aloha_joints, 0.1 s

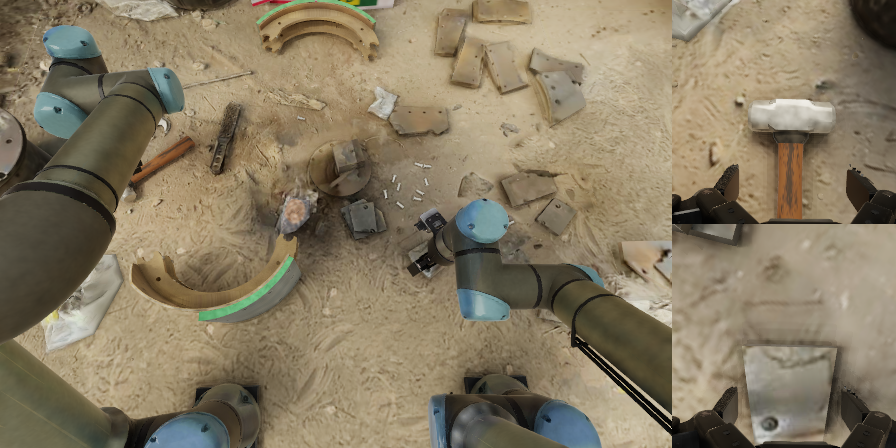R joints 87 -88 143 -145 -90 -212, 343 -185 14, 0 0 -100, 49 -87 0, 85. L joints 97 -56 83 -107 -76 56, 610 579 84, -19 22 -96, 76 65 0, 87. Camera 182 69 817, 31 -2 -95, -3 -100 1
[1.689, -0.985, 1.441, -1.863, -1.333, 0.984, 1.00, 1.521, -1.530, 2.492, -2.532, -1.566, -3.693, 0.97]

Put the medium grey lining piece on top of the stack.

[1.689, -0.985, 1.441, -1.863, -1.333, 0.984, 1.00, 1.521, -1.518, 2.494, -2.546, -1.566, -3.686, 0.51]
